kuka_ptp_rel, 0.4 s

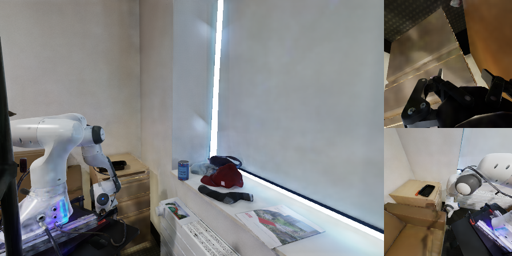R joints 35 87 -5 -86 156 140 -149, 482 312 -273, 43 56 -71, -56 78 27, 86. Camera -399 -800 540, 89 43 -13, 44 -90 2

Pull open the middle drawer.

PTP_REL {A1 0.28, A2 0.00, A3 -0.28, A4 0.02, A5 0.08, A6 0.00, A7 0.33}
